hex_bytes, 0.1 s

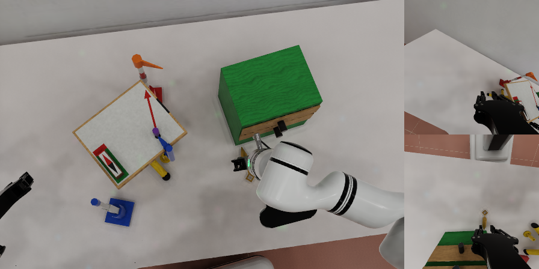R 102 884 183, -7 97 25, -97 0 -24, 28. L -314 704 102, -4 85 53, 82 -27 50, 27. Camera 935, 0 97 26, 100 0 0

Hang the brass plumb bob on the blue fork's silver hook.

7FD807849800800800898800800800800800800921
